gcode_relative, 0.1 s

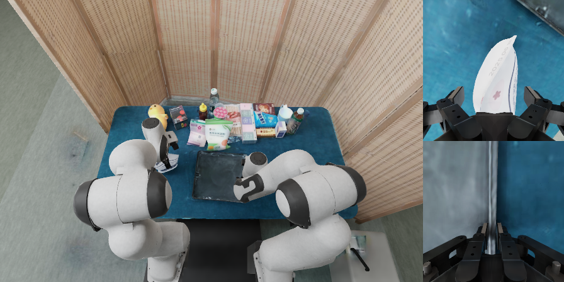R 335 -123 28, 0 0 -100, 0 -100 0, 12. L 403 317 122, -3 -1 -100, -85 -53 3, 85. Camera -88 47 1193, 51 3 -86, 7 -100 1

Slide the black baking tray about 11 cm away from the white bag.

T1 G91 G1 X0.0 Y0.0 Z0.0 A0.0 B0.0 C0.0 S5.5
T2 G91 G1 X0.0 Y0.0 Z0.0 A0.0 B0.0 C0.0 S81.0
